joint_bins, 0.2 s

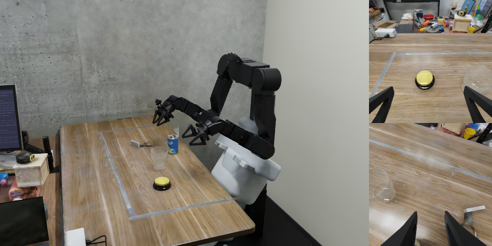R joints -20 4 11 -105 -9 9 72, 503 -115 192, 74 23 -63, 35 -93 7, 38. L joints 3 -6 2 120 6 1 -55, 444 229 216, 93 0 -37, -1 -100 -1, 99. Camera 1006 1678 870, -33 -88 -34, -94 35 0

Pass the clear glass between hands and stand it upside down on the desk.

101 118 142 165 117 140 143 96 128 128 128 128 128 128 128 253
